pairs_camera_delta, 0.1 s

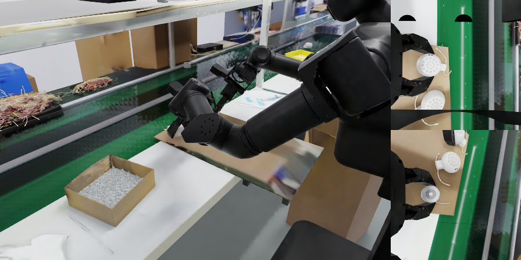R 86 -74 1314, -46 65 61, 42 -45 79, 52. L -78 9 1174, -39 60 70, 64 -38 67, 65. Camera 610, 0 -87 -49

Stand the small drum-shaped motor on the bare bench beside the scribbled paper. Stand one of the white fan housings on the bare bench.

R: position x=+2 y=-7 z=-4 rotation rx=-0.1 ry=+0.1 rz=-0.2 grip=-29 | L: position x=+0 y=-7 z=-5 rotation rx=-0.1 ry=+0.0 rz=+0.0 grip=-30
